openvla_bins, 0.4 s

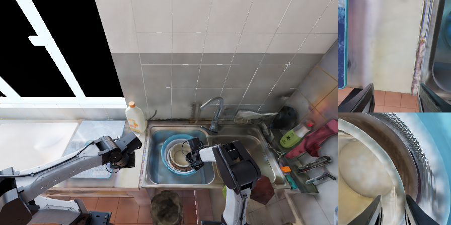R 133 309 887, -14 46 88, 57 76 -31, 27. L -203 241 692, -4 45 89, 99 -7 8, 50. Camera 964, 0 -68 -73

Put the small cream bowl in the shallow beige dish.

128 124 124 129 128 129 70 128 128 128 128 128 128 131
